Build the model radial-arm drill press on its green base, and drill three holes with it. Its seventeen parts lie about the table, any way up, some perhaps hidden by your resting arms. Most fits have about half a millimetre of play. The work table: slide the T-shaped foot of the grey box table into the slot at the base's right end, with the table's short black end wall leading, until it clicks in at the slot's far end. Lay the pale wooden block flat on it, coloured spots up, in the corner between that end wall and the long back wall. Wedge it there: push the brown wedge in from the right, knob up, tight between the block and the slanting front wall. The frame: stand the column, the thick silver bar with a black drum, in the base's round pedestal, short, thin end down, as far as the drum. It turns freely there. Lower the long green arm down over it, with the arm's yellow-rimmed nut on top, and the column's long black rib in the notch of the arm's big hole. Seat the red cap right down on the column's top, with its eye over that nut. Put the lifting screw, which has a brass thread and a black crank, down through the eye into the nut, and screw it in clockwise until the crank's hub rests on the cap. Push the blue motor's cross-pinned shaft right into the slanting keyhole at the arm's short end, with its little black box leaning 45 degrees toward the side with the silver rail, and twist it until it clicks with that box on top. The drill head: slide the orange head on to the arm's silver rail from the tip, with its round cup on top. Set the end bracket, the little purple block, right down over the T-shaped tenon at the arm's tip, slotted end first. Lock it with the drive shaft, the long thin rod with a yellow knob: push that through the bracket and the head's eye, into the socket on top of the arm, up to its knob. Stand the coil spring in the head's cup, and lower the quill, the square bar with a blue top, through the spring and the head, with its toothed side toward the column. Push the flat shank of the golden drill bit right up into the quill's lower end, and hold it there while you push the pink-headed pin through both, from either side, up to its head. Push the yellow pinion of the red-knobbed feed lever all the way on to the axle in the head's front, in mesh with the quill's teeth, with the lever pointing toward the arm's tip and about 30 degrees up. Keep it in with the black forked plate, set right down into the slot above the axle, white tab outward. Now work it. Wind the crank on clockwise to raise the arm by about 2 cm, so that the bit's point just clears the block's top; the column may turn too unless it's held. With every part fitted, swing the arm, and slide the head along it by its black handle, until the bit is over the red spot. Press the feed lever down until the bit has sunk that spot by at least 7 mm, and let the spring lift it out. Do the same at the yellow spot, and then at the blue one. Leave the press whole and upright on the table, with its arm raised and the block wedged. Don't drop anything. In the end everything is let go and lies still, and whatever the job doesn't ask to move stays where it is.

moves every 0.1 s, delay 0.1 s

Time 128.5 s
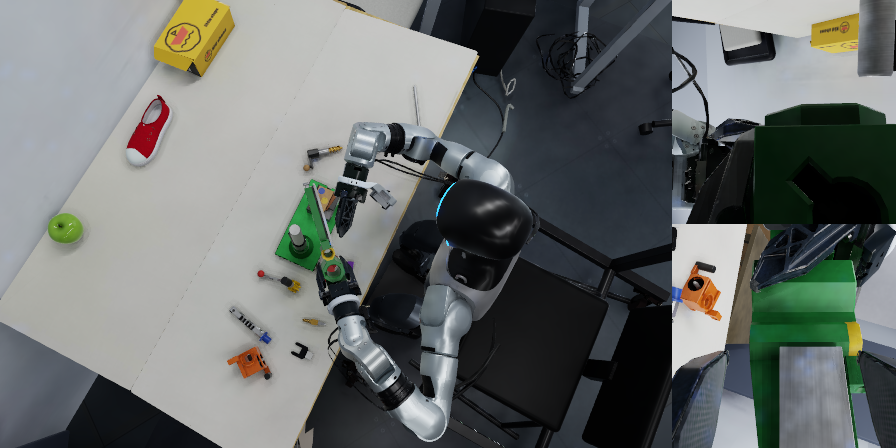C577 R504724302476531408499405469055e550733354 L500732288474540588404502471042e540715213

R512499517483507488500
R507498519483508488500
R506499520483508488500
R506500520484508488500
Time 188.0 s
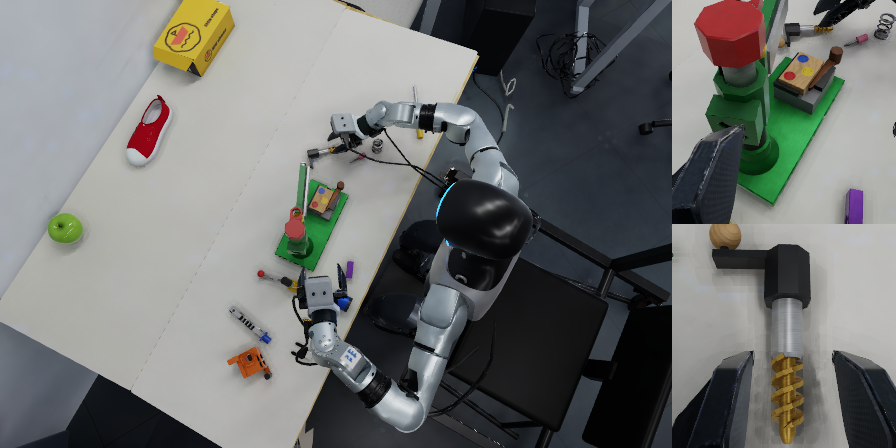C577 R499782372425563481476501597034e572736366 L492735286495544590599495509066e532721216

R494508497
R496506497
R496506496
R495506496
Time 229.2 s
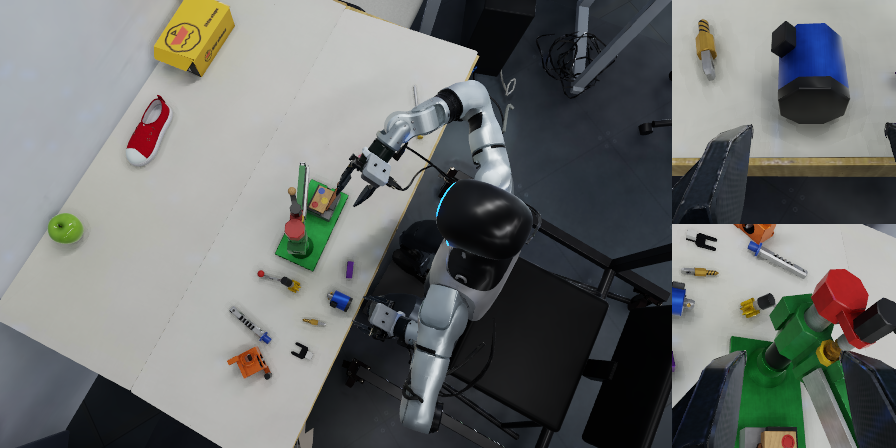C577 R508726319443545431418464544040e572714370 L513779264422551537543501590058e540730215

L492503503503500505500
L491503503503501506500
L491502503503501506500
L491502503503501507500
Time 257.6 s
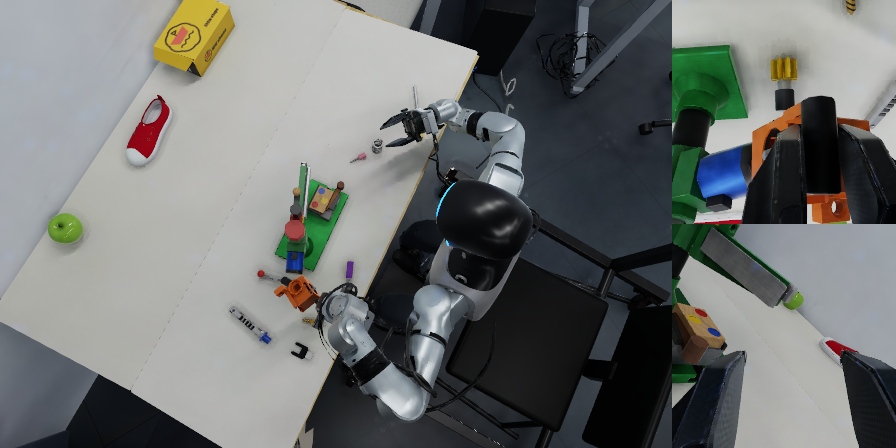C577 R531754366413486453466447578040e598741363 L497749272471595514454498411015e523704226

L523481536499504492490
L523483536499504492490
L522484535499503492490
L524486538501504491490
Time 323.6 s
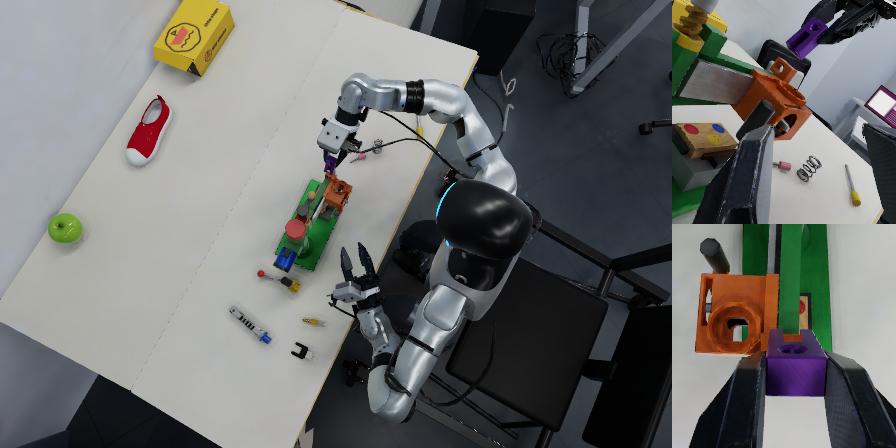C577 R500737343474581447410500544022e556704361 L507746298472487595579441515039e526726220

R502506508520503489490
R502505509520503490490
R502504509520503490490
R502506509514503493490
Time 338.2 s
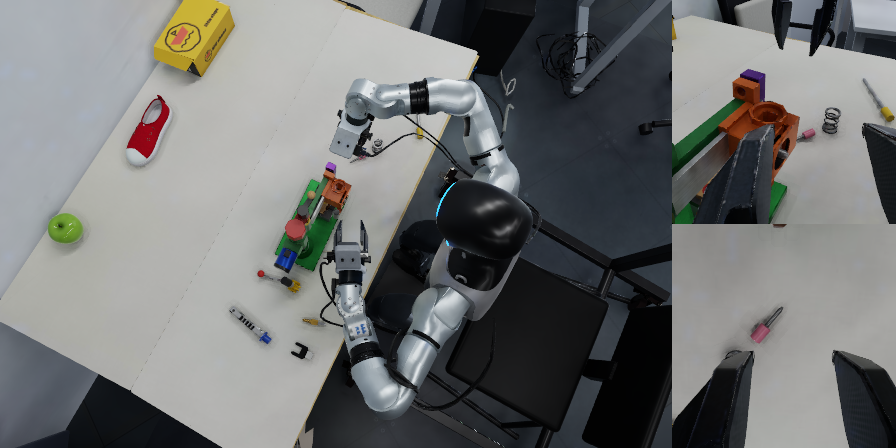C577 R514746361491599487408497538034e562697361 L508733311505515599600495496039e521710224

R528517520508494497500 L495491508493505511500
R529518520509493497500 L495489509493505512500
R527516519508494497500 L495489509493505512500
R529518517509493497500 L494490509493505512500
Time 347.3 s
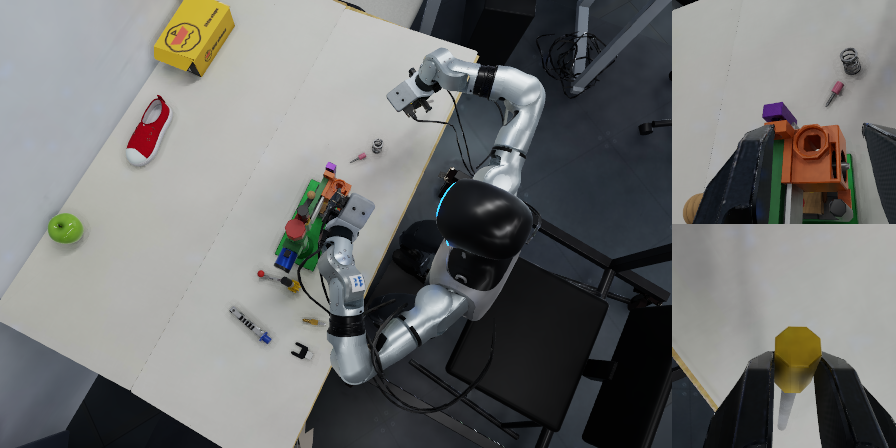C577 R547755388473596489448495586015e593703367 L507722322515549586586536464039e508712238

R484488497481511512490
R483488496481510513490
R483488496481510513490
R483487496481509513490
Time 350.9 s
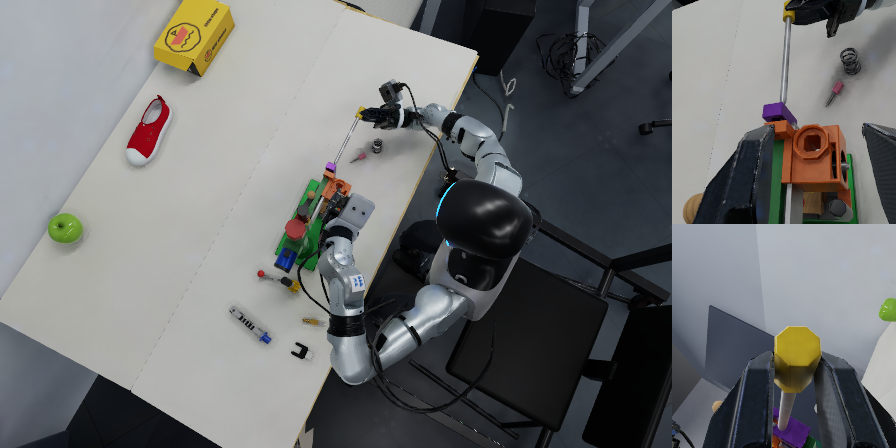C577 R517752381410457490456588519016e585747362 L507722322515549586586536464039e508712238

R500492502
R500492502
R501492502
R501493502
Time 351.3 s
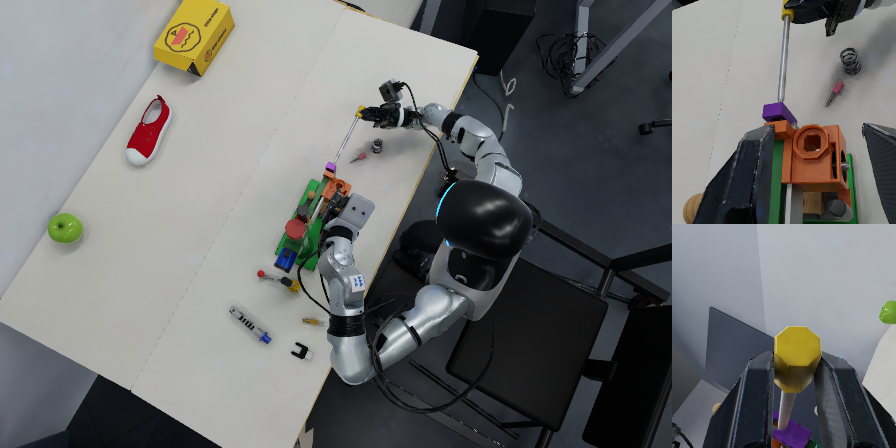C577 R517751381411456490455587520016e585747362 L507722322515549586586536464039e508712238

R501495501
R500498501
hold
hold
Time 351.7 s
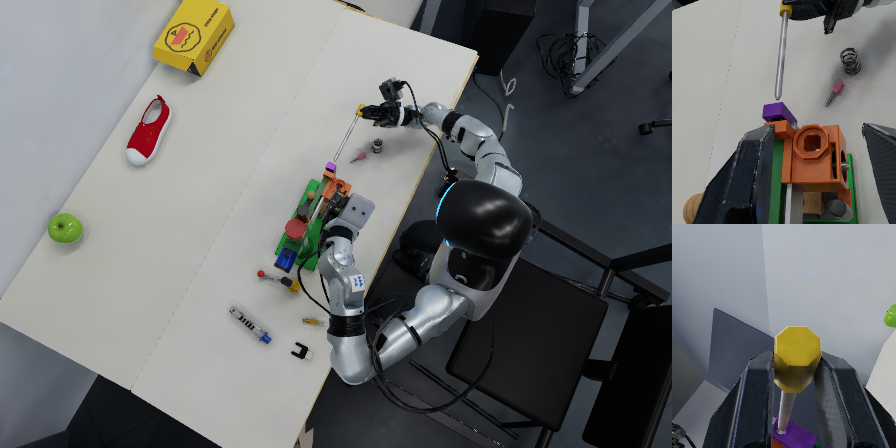C577 R517750381411455490454587520016e585747362 L507722322515549586586536464039e508712238

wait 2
R499500497
R498500495
R497500493
R496500492
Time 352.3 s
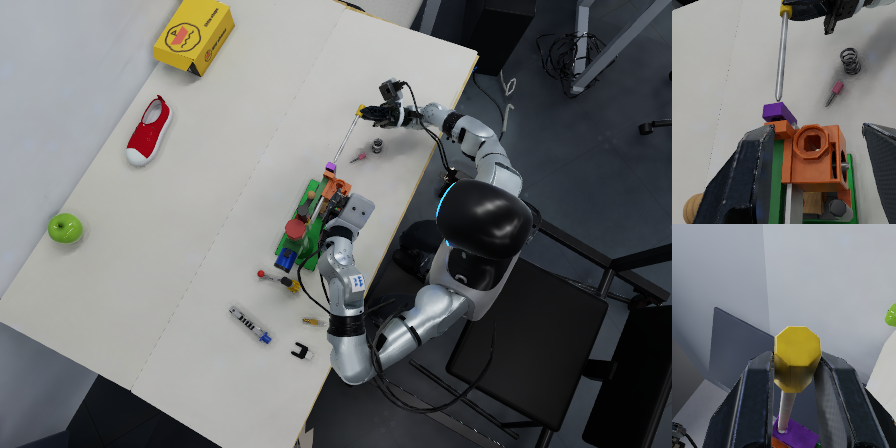C577 R517750380411455490454587520016e586748362 L507722322515549586586536464039e508712238

R496500492
R495499492e501511491
R496499493e500512491
R496501492
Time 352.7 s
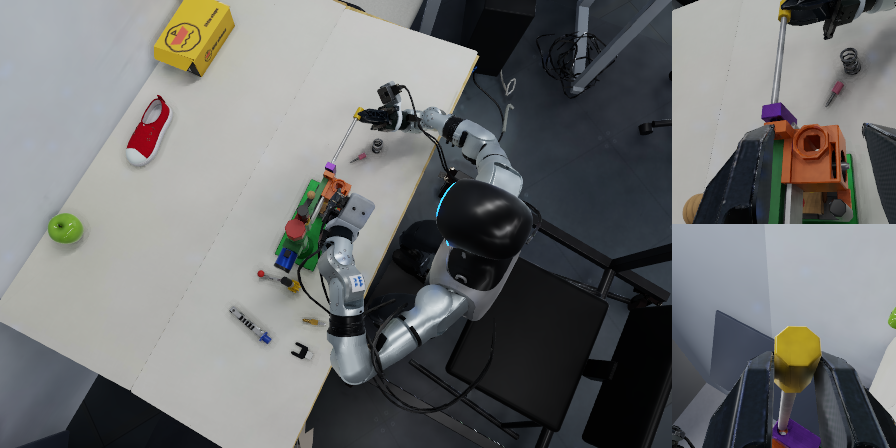C577 R515750378412454492453587518016e587750360 L507722322515549586586536464039e508712238

R497499492501498499490
R496500491
R496501490e499509491
R496501490e498512489
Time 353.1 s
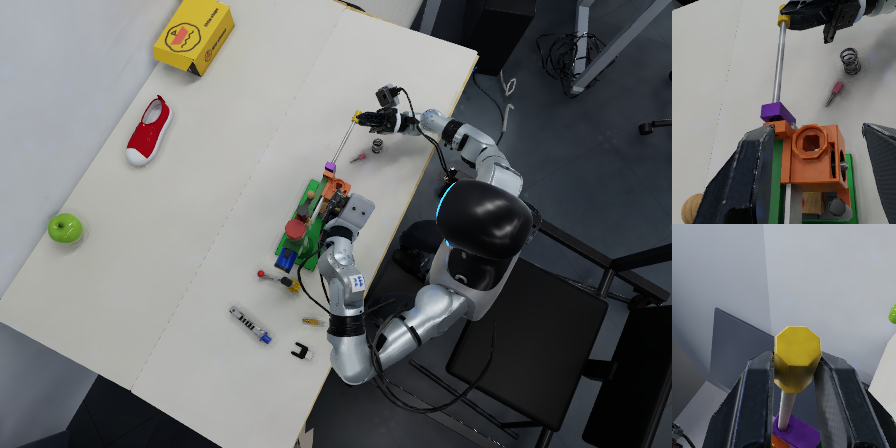C577 R514750376412454491453587518016e587752358 L507722322515549586586536464039e508712238

R497502491
R497500491
R496501490
R496501490
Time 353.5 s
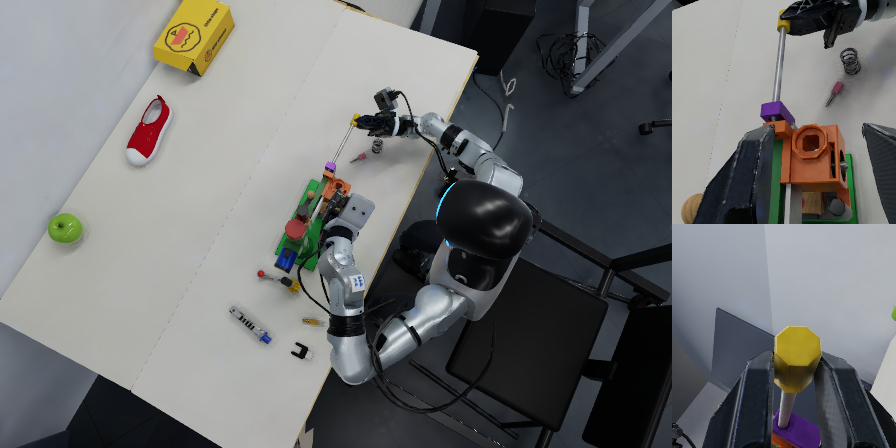C577 R513750373411455490454587518016e586755355 L507722322515549586586536464039e508712238

R496501490
R496501489e497509490
R496500490e497509489
R496500491
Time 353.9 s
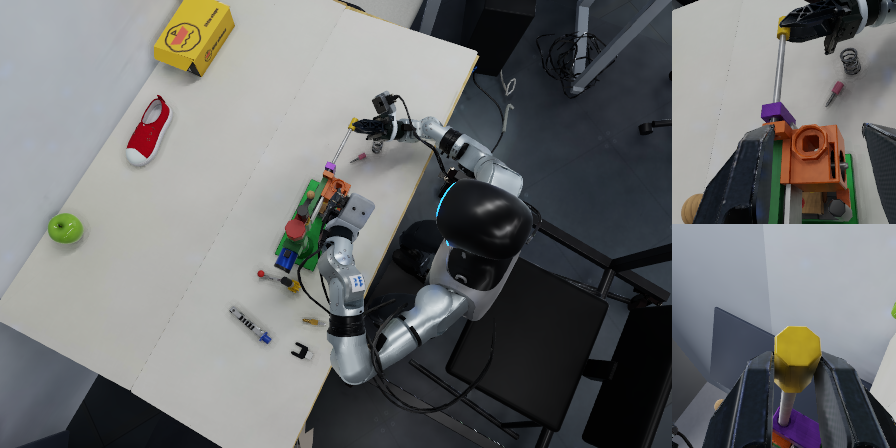C577 R512750371411454491454587517016e586756353 L507722322515549586586536464039e508712238

R497500491
R497500489
R496500489
R496500489
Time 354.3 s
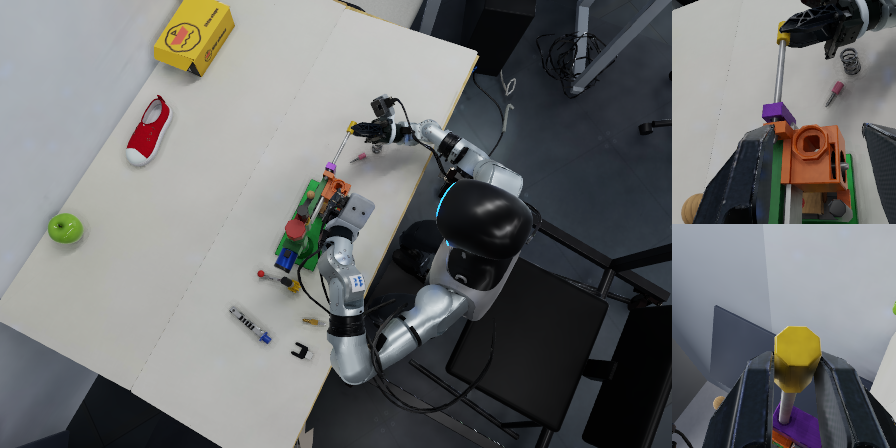C577 R511750369411455490454587518016e586758351 L507722322515549586586536464039e508712238

R496500490
R496500489
R495500488
R495501488
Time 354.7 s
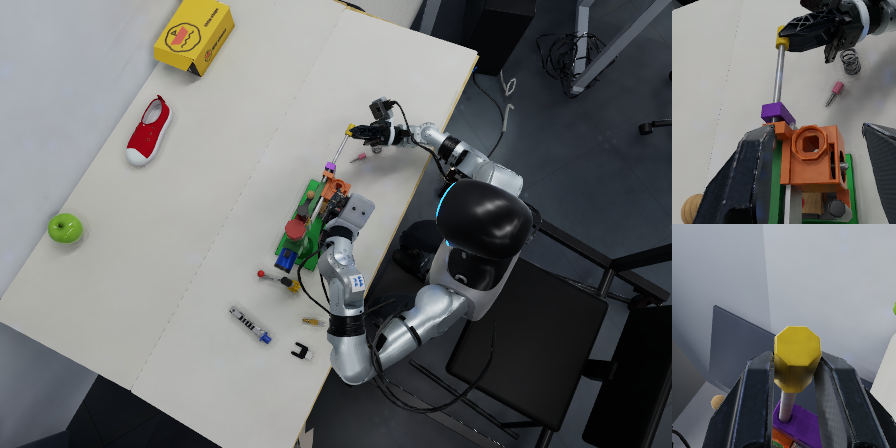C577 R510750367411455491454587518016e586759350 L507722322515549586586536464039e508712238

R496501487
R496501487
R496500487e496506491
R495500487e496506491
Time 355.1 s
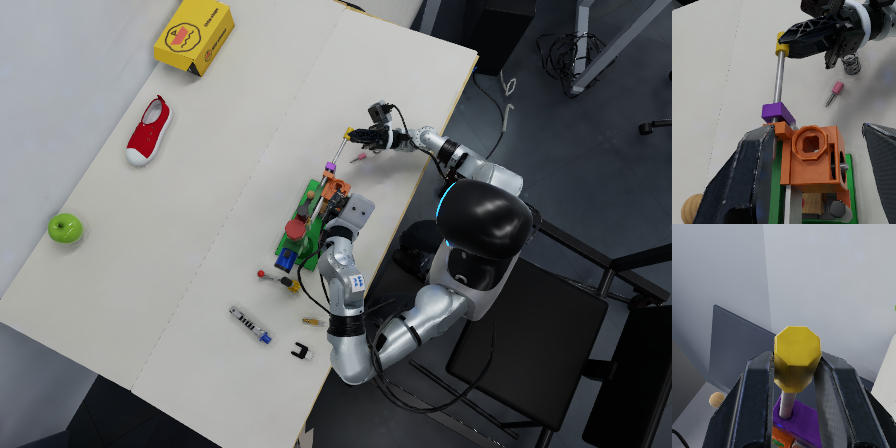C577 R509750365411455491454587518016e586760348 L507722322515549586586536464039e508712238

R495500488
R496500489
R496500488
R496500488
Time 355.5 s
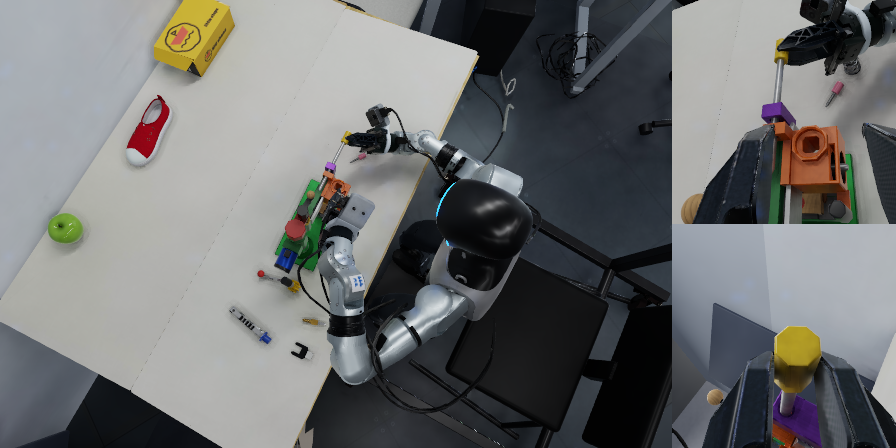C577 R508750363411455491454587518016e585761346 L507722322515549586586536464039e508712238

R496500488
R495501487
R495501486
R495501487
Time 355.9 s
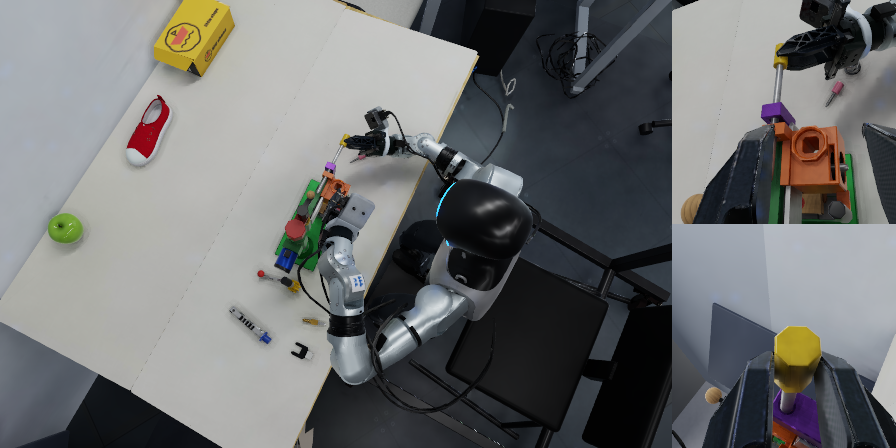C577 R507750360411455491454587518016e585762345 L507722322515549586586536464039e508712238

R496501487
R496501486
R496500486
R495500486
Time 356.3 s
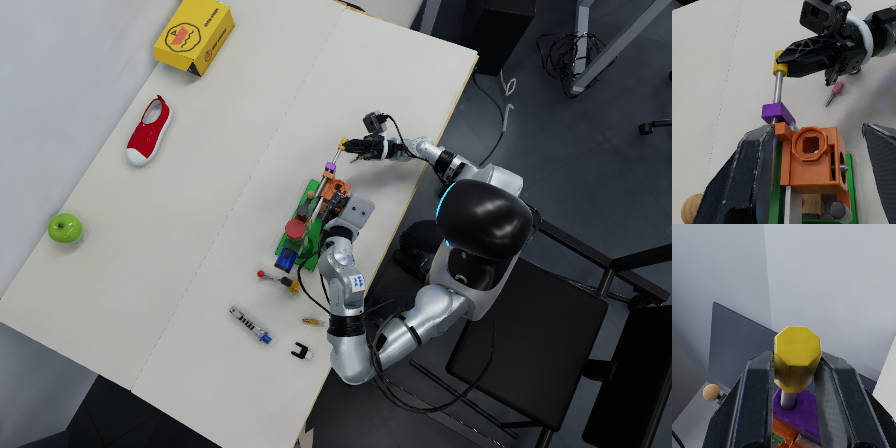C577 R506750358411455491454587518016e584763343 L507722322515549586586536464039e508712238

R495500486
R495501486
R496501486
R495501486
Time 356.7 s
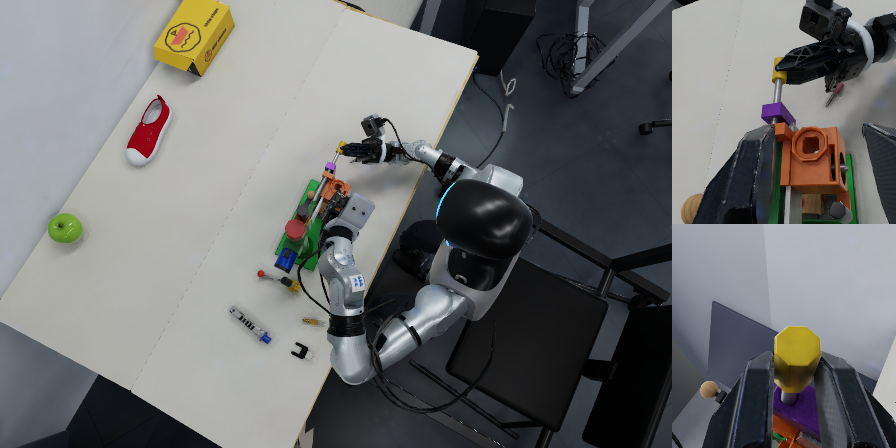C577 R505750356411455491454587518016e584763342 L507722322515549586586536464039e508712238

R496500486
R495501486
R495500486
R495501486
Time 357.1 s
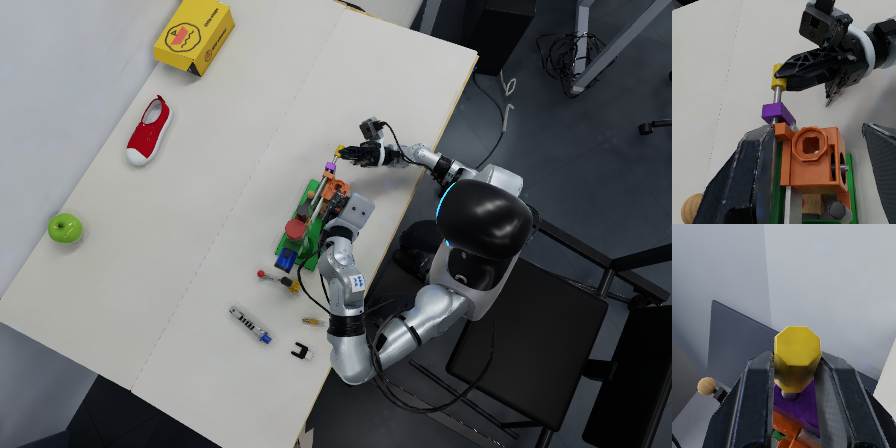C577 R504750354411455491454587518016e584764340 L507722322515549586586536464039e508712238

R496500486
R495500485
R495500483
R495501484501497500490
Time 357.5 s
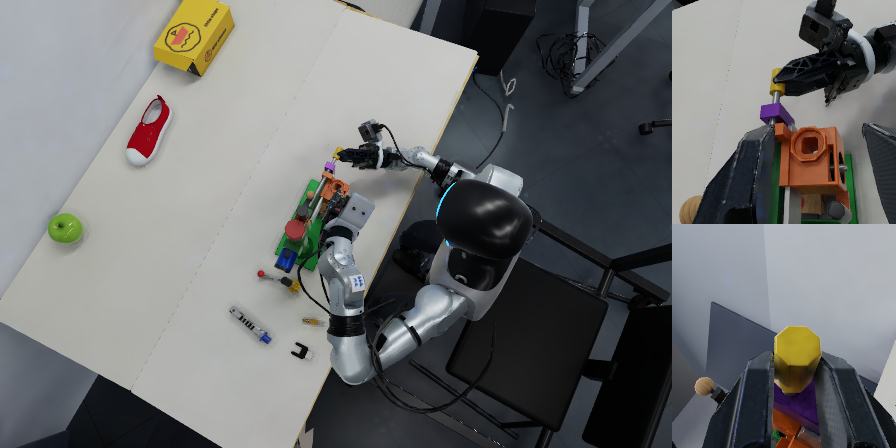C577 R503749353411454493454587519016e583764339 L507722322515549586586536464039e508712238

R496501484501496499490
R497501485501496499490
R497501486501496500490
R497500485501496500490
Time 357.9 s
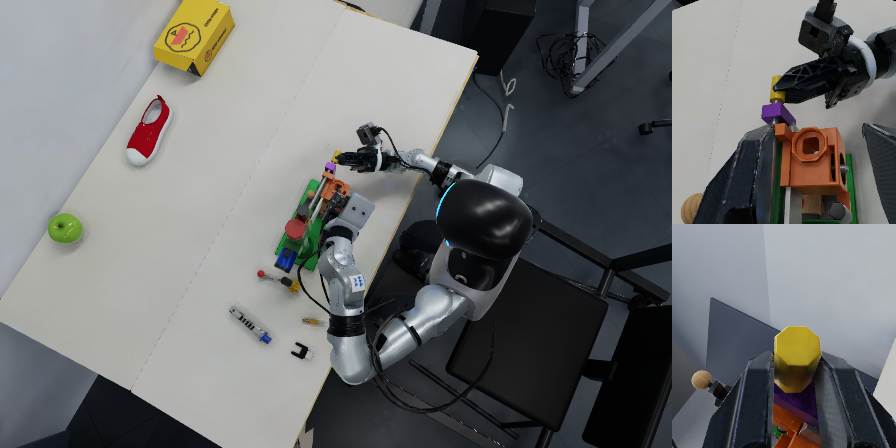C577 R502750350411455491454587519016e583765338 L507722322515549586586536464039e508712238

R498501485501496500490
R498500485501496500490
R498500485501496500490
R498500484501496500490
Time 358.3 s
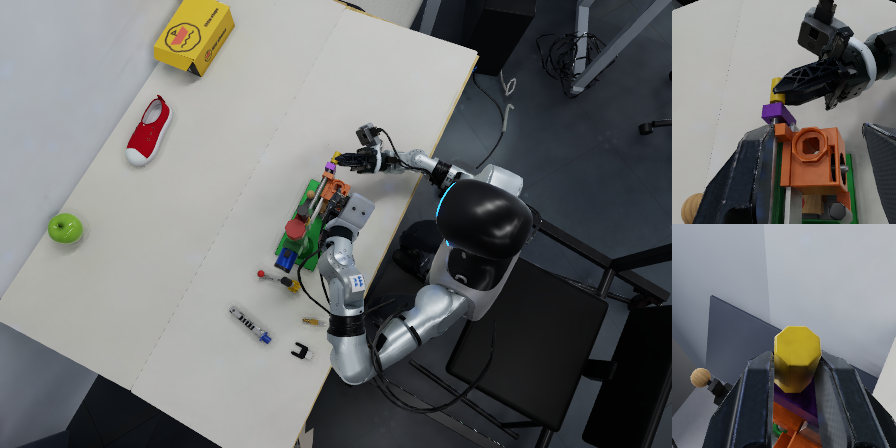C577 R502750350411455490454587519016e583765338 L507722322515549586586536464039e508712238

R498500484500496500490
R498500485500495500490
R499500485500495500490
R498500484501495500490
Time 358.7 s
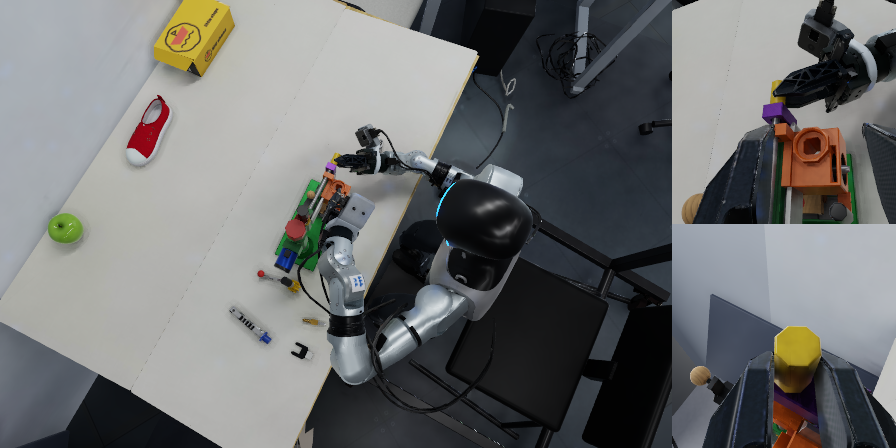C577 R502749349411455489454586519015e583765338 L507722322515549586586536464039e508712238

R498500483500494500490
R498500481500494500490
R498500482500494500490
R498501482500494500490
R499501482500494500490
R499501482500494500490
R498501482500494500490
R498501482500494500490
R499501484500494499490
R500500500500500500490
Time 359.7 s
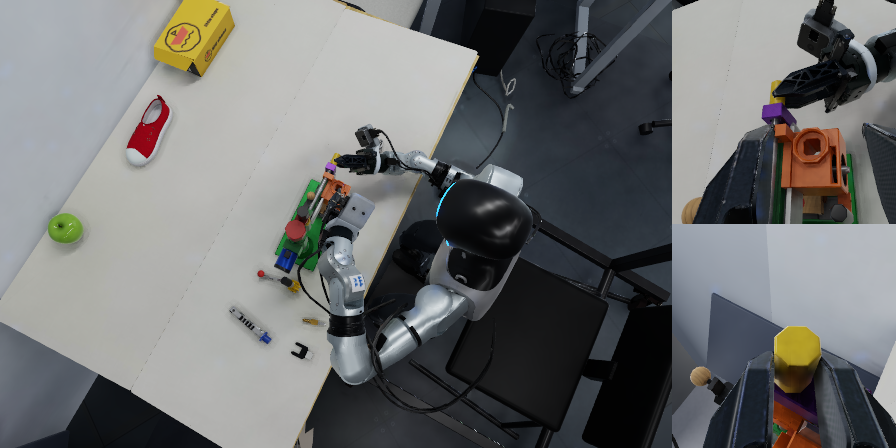C577 R502749349412454489453586519015e582765338 L507722322515549586586536464039e508712238

hold
hold
R500500497
R499501496
R499500496
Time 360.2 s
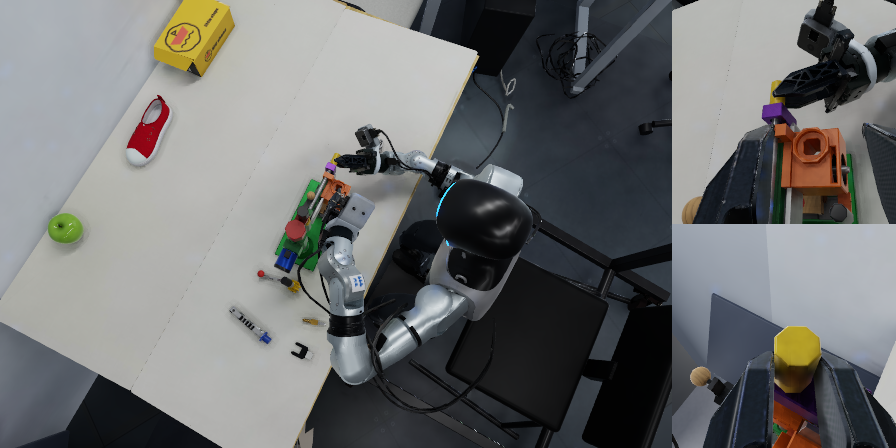C577 R502749349412455490453586519015e582765338 L507722322515549586586536464039e508712238

R500500497
R500500498500499500525
R500500498500499500525
R500500500500500500520
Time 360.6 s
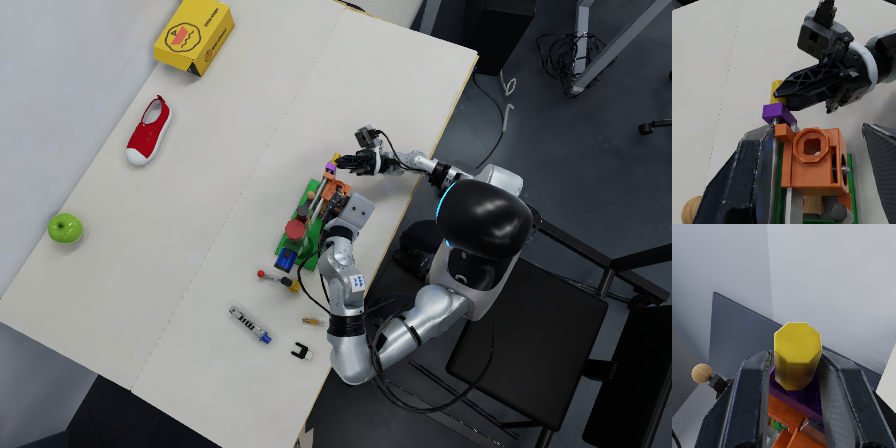C577 R501749347412454488453586518036e582765338 L507722322515549586586536464039e508712238

R500500503
R500500502
hold
hold
hold
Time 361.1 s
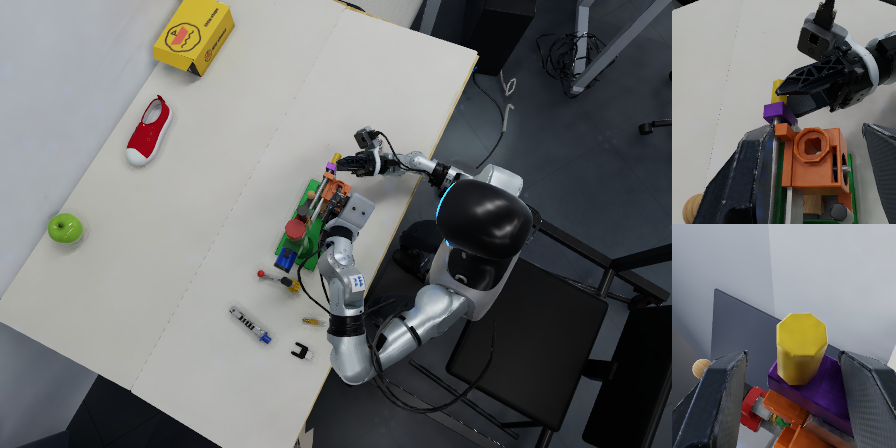C577 R501749347412454487453586518039e583765338 L507722322515549586586536464039e509711237

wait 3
R511506503501501500505 L499499489
R522511504502501500505 L497498478
R524507505508502499500 L498495467
R518498505514503498500 L500492463
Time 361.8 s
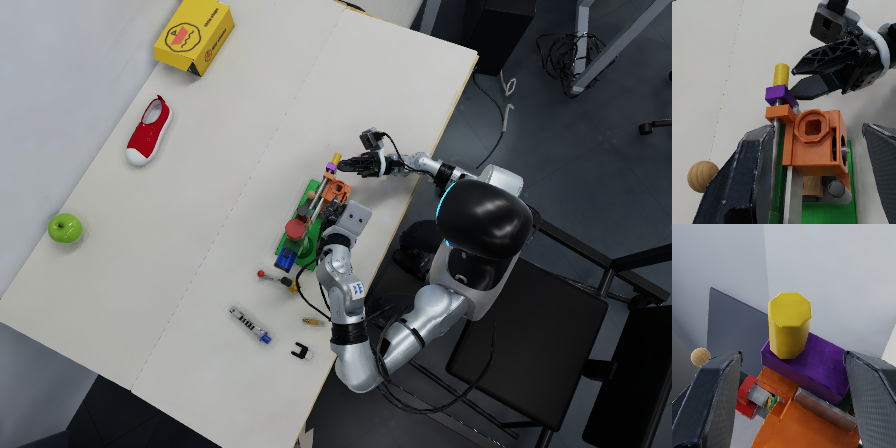C577 R508753348411457486455586523044e587765338 L504723313513550586587535466039e515709231

R512494504514503498500 L502492470
R508495504515504498500 L502491470502503500500
R506495505516505497500 L501491467502503499500
R505496505515505498500 L498493469
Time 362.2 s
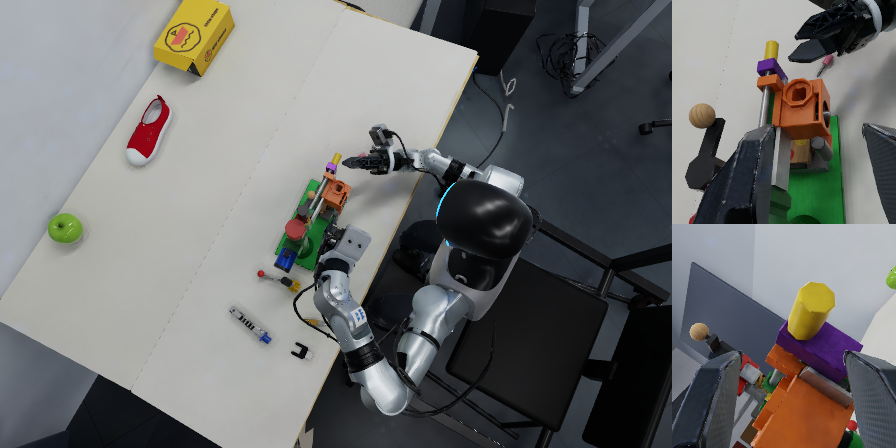C577 R510751348409463482459582539044e592764340 L503721301513550585586536465039e525703225

R505495506517505498500 L501495485502502499500
R505495507520505497500 L501498496
R505495508523506496500
R505494508523506497500 L499501498
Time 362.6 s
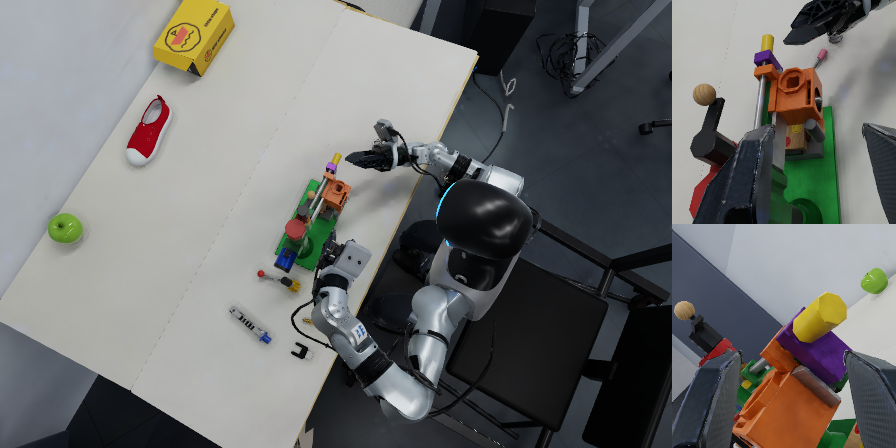C577 R512750349407472478464572559044e595762342 L504719299515549586586537464039e529700223

R505494509523506498500 L499501498
R505493510524506499500 L499501498
R504493510524506499500
R504493510524505500500
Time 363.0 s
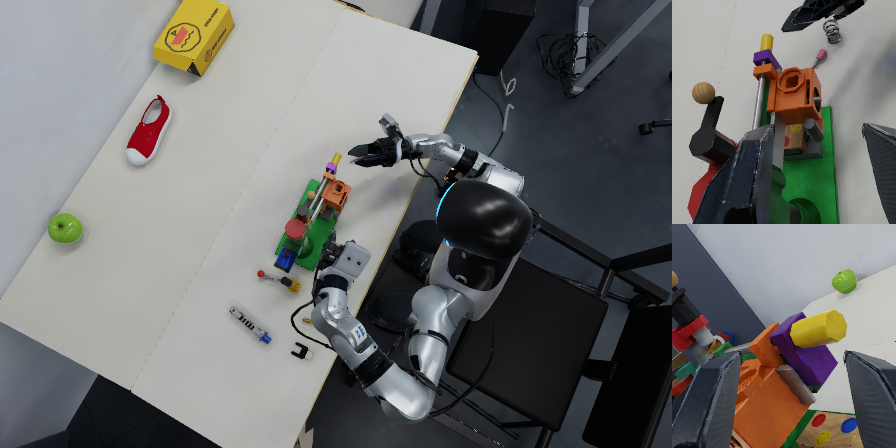C577 R513749350405480475468556576044e597760345 L504720299515549586586536464039e530699223

R504493510524505500500
R505492510524505500500
R505491509525504501500
R505491510525504501500
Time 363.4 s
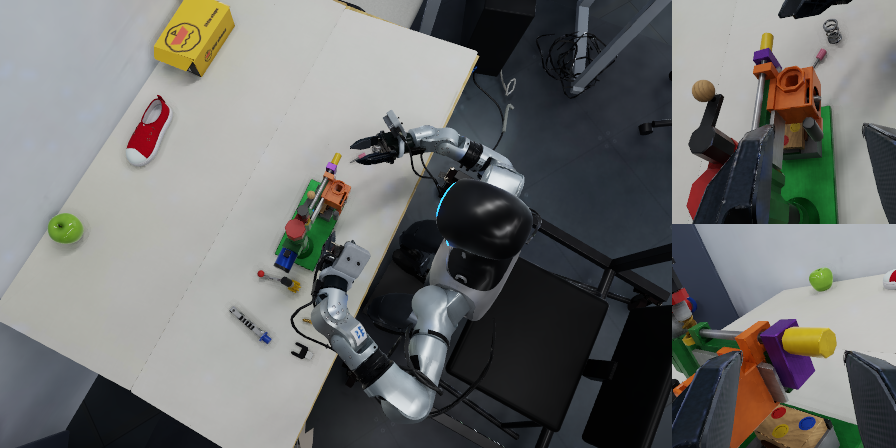C577 R514747352404487474471533590044e599757349 L504720299515549586586536464039e530699223

R504491509525503502500
R504490508524502502500
R504490508525502502500
R504490507525502502500
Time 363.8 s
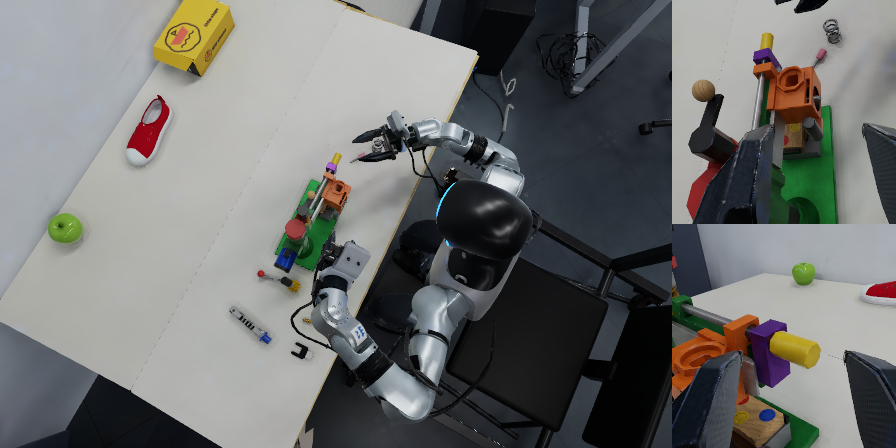C577 R515744353404495472471503596044e601753352 L504720299515549586586536465039e530699223

R504490506525501503500
R504491506525501503500 Le498505498
R505491506525500503500 Le498505498
R505491505525500503500 L500504500
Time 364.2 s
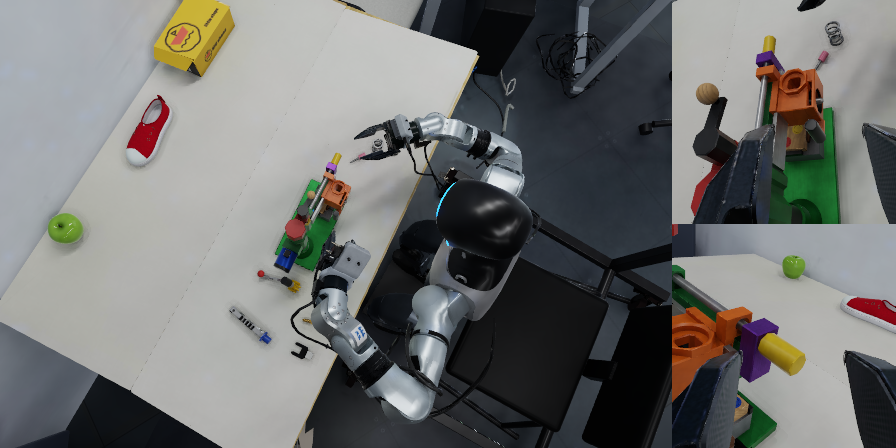C577 R516742354405501470470479593044e602751355 L504718299514548587586538465039e530700223

R504492504525499503500 L500507499
R504493504525499503500
R504494503525499503500 L501498502
R504493503525498503500
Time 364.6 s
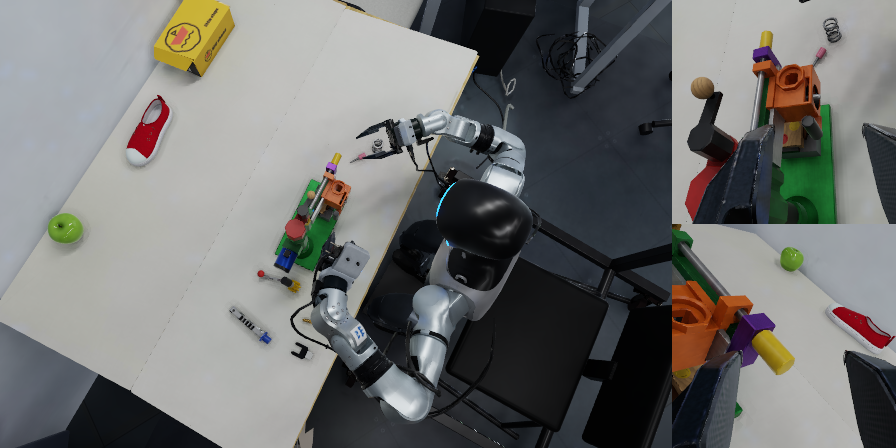C577 R517740353406507467468453582044e603747357 L504720299515549586586536465039e529700223

R504494502525497503500
R503496502525497503500
R503497501525497503500
R504498501525496502500
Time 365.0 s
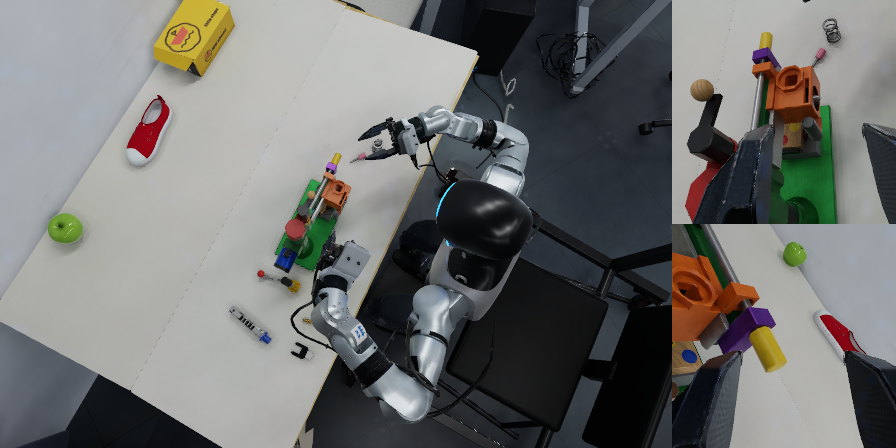C577 R518739352407514465465431564044e604744359 L504720299515549586586536464039e529701223

R504500501524495502500
R504501502524495501500
R504503503524495501500
R504504503525495501500
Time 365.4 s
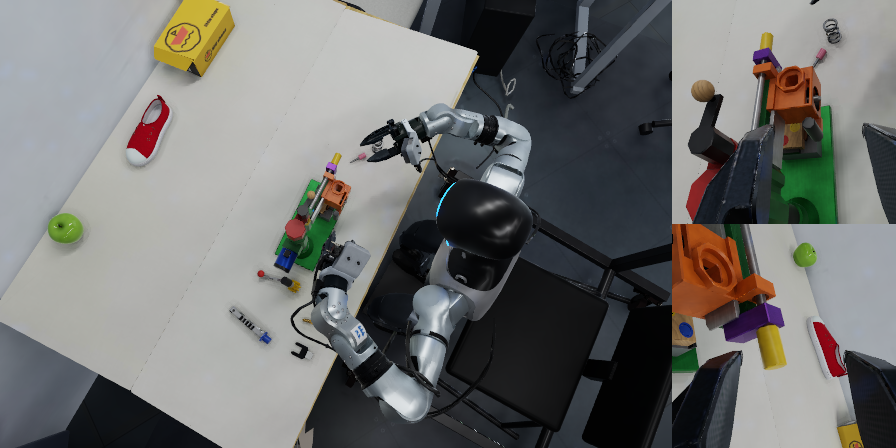C577 R519740351410523462461417540044e604742360 L504720299515549586586536464039e529701223

R504505503524495501500
R505506503524495501500
R505508504524494500500
R505509505524493499500
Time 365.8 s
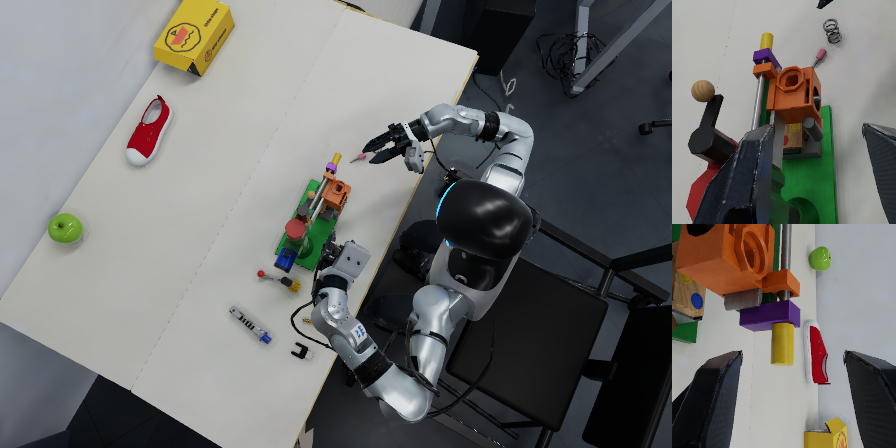C577 R521743349414533462460409512044e604739362 L504720299515549586586536464039e529701223

R505510507524493499500
R505512507523494498500
R506513508523494498500
R506514509523493497500e501486504
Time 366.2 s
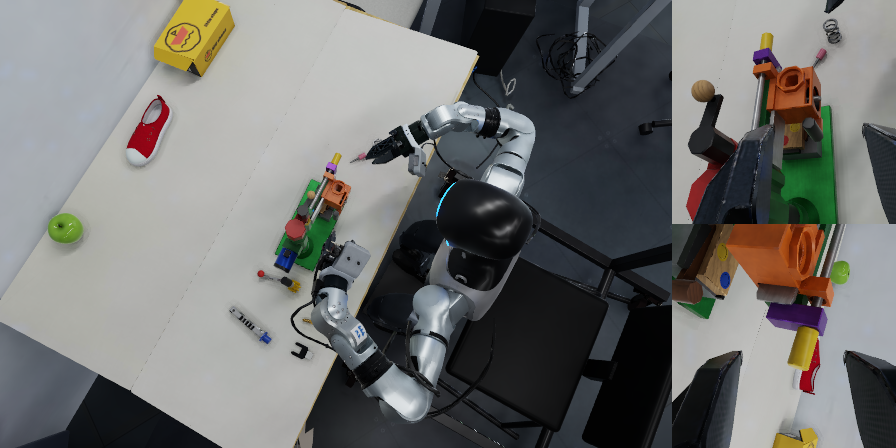C577 R523746349418545463458411484044e604736363 L504720299515549586586536464039e529701223

R507515510523493497500e501486504
R506515512523493497500
R506515513522493497500
R507516515523493496500
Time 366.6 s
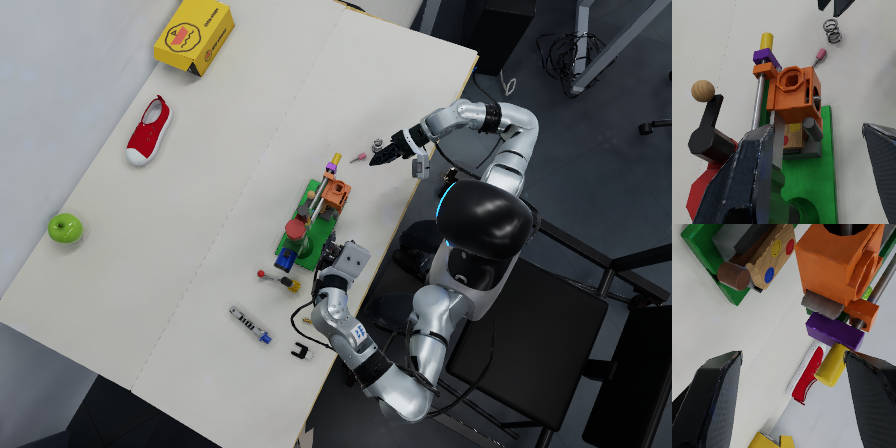C577 R525752350425558468458421456044e604732364 L504720299515549586586536464039e529701223

R507517517522493495500
R507517518522493495500
R508517520522493495500
R508517521522494494500
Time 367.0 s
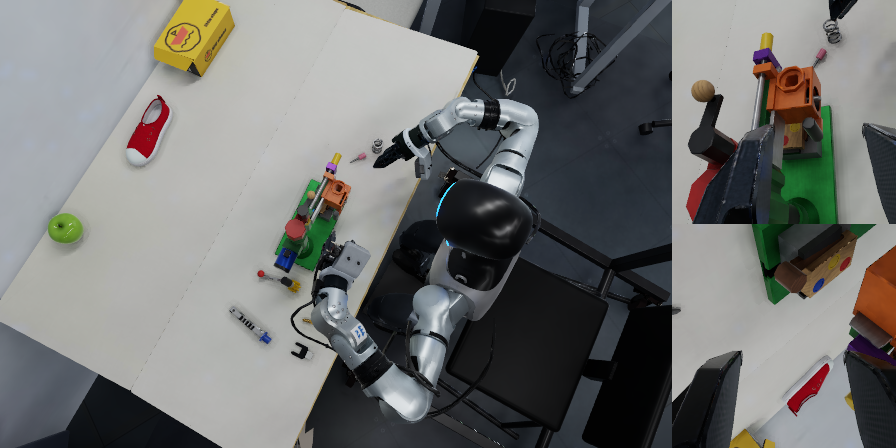C577 R528758353432569475460437433044e603730365 L504720299515549586586536464039e529701223

R508517524523494494500
R508516526523494493500
R509517528523494493500
R509516530522495492500
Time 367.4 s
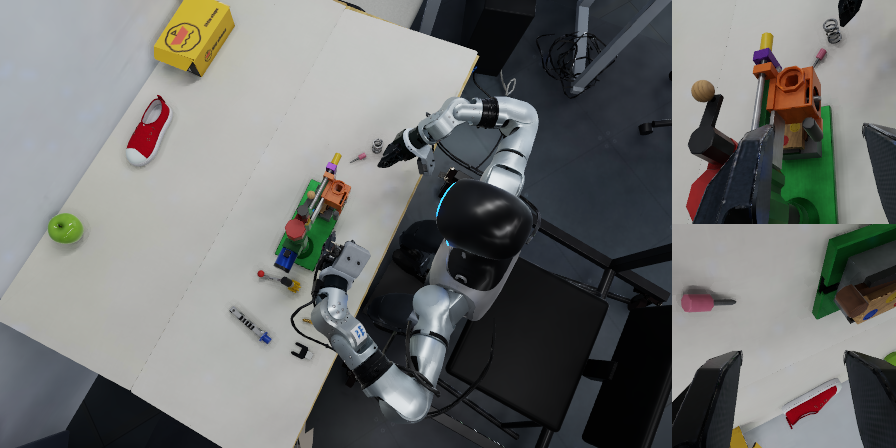C577 R531764359440579488463460416044e602728366 L504720299515549586586536464039e529701223

R509515530521496492500
R507513529519497493500
R506510525516497494500
R504508523513499496500 Le499505498
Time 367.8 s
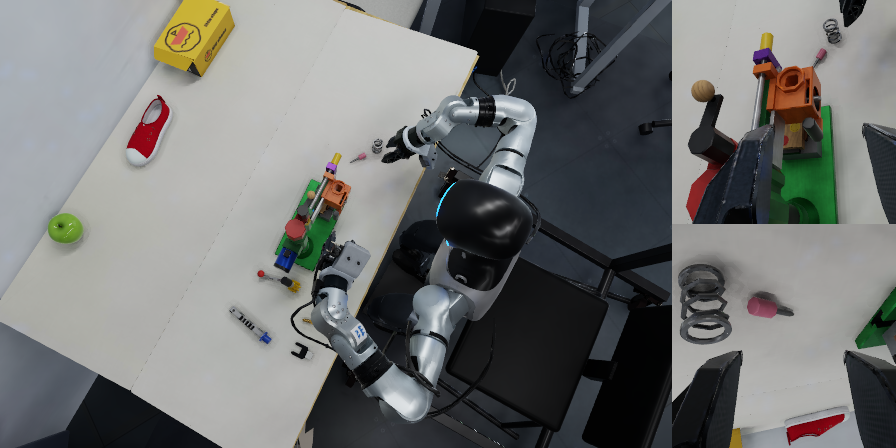C577 R533769365448585501468482407044e601728367 L504720299515549586586536464039e529701223

R503506520510500497500 Le499505498
R501504519509501497500 L500504499
R500503517507500498500 L499507497498499497500
R501503516507501498500 L500502499
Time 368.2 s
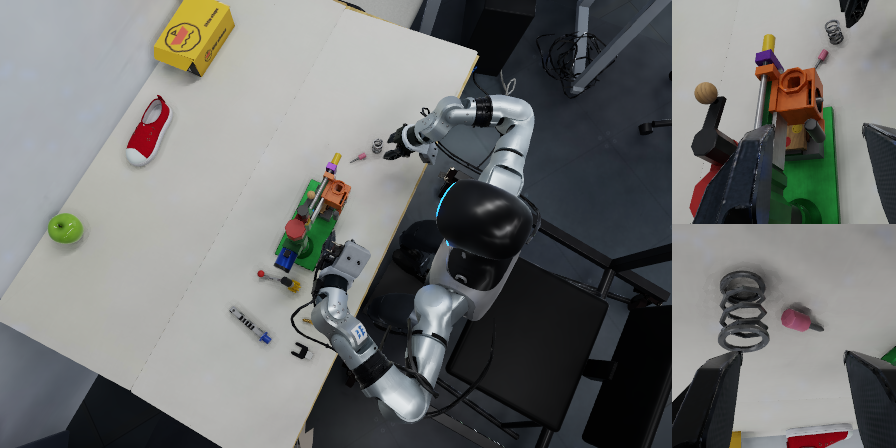C577 R534772369452587508470492405044e599728367 L504720299515549586587535465039e529702223

R502503516507501498500
R501502516507501498500
R500500514505501499500
R500499512503502500500
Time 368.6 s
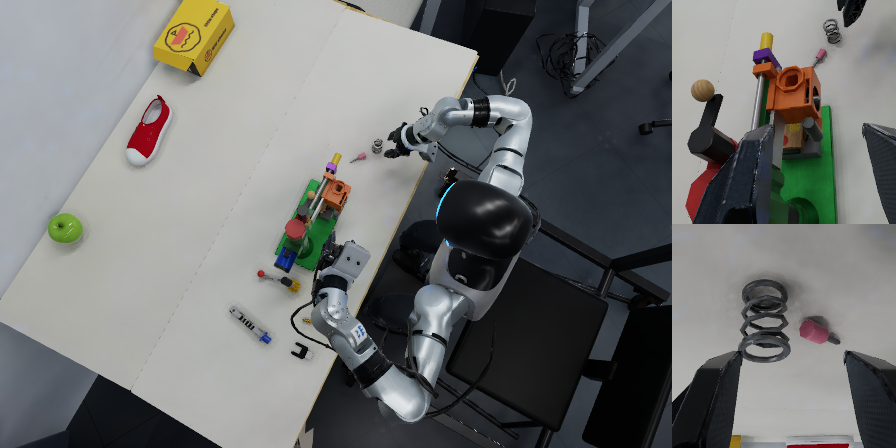C577 R535774370454588512472498404044e599728367 L504720299515549586586536465039e529702223

R499497509502503501500
R499496509502503501500
R499496508502503501500
R499496508502502502500
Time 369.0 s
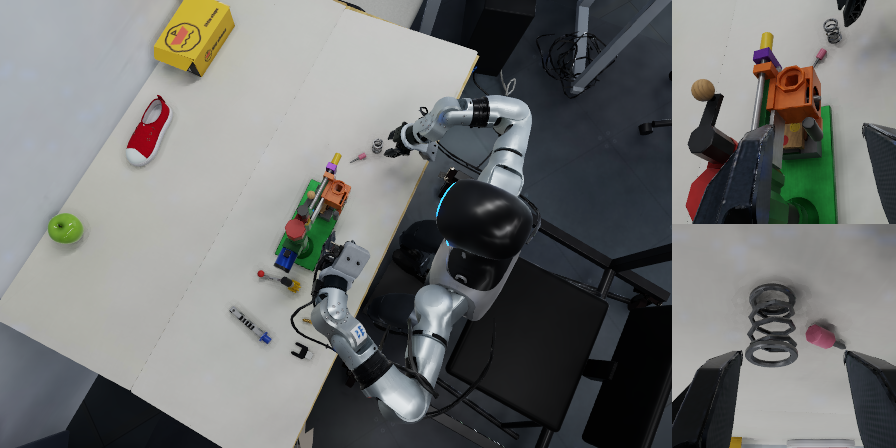C577 R535774371455588512472499404044e599728367 L504720299515549586586536465039e529702223

R499496507502502502500
R498497506
R498497503
R499499502
